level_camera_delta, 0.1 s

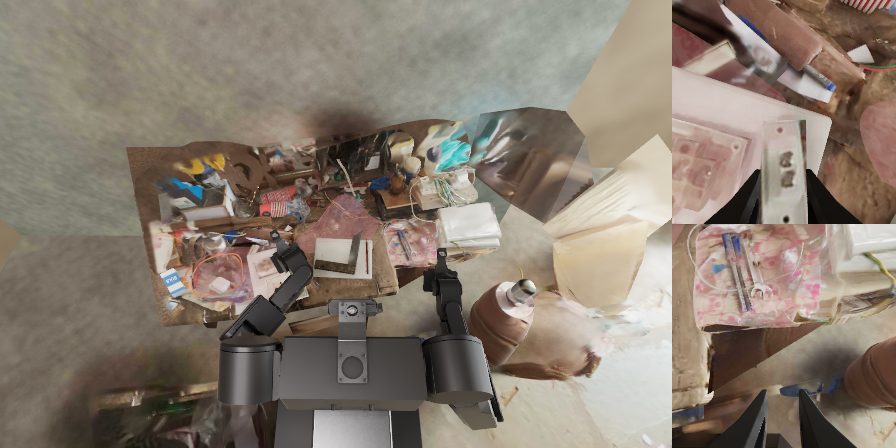R 303 1145 578, 0 75 66, 100 1 -2, 19. L -211 1189 678, -35 76 54, 82 -3 57, 26. Camera 1275, -1 83 56, 100 2 0

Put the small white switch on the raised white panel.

R500500500500500500501 L500506498499500500474
